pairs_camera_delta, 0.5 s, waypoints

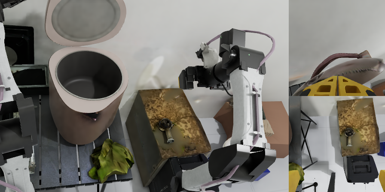R 171 -40 898, -32 19 93, 95 0 32, 94. L -282 -295 729, 49 -49 72, 79 -9 -60, 0. Camera 895, 27 -61 -74

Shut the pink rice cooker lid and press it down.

R: position x=+0 y=+0 z=+0 rotation rx=+0.1 ry=+0.0 rz=+0.0 grip=+1 | L: position x=+33 y=-25 z=+41 rotation rx=-0.5 ry=-0.6 rz=+1.0
